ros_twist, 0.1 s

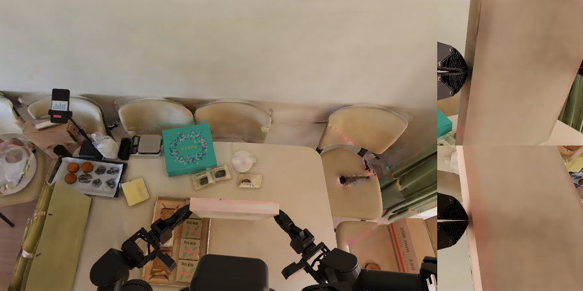R 324 -190 366, 79 58 -17, 22 -1 98, 0. L 336 132 357, 68 -71 -18, -24 2 -97, 0. Camera 65 26 1384, 47 0 -88, 2 -100 1

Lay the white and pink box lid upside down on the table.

right_twist: {linear: {x: 0.028, y: -0.104, z: -0.013}, angular: {x: -0.06, y: -0.29, z: -0.20}}
right_gripper: {position: 0.000}
left_twist: {linear: {x: 0.029, y: -0.109, z: -0.001}, angular: {x: -0.05, y: -0.33, z: -0.16}}
left_gripper: {position: 0.000}
